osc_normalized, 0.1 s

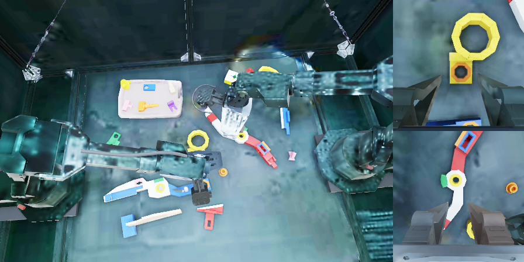R 119 -114 106, -1 -5 -100, -91 42 -1, 31. L 44 23 35, 34 3 -94, 7 -100 -1, 55. Camera -168 27 795, 37 -3 -93, -9 -100 -1

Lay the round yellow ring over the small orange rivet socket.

[-0.003, 0.001, 0.000, 0.006, 0.003, 0.001, -0.15, -0.003, 0.003, 0.003, 0.000, 0.000, 0.000, -1.00]
